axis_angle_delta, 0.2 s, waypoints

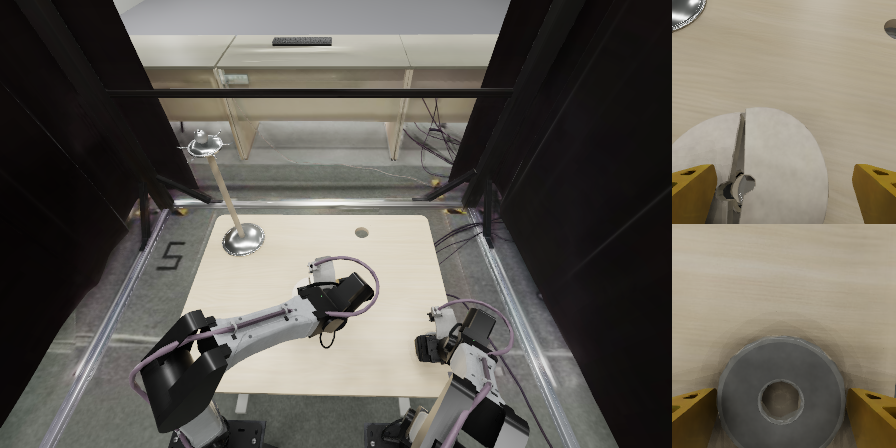R 218 -318 18, 42 3 -91, 9 -100 1, 70. L 331 -8 124, 73 20 -65, 26 -97 -1, 75. Camera -43 -57 830, 64 2 -76, 2 -100 -1

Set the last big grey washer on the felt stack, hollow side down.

right position: 0.2 0.4 4.2; rotation: -0.56 -0.83 0.06 8.1; gripper: 2.8
left position: -0.4 1.5 3.5; rotation: -0.76 -0.05 0.64 7.1; gripper: 4.2
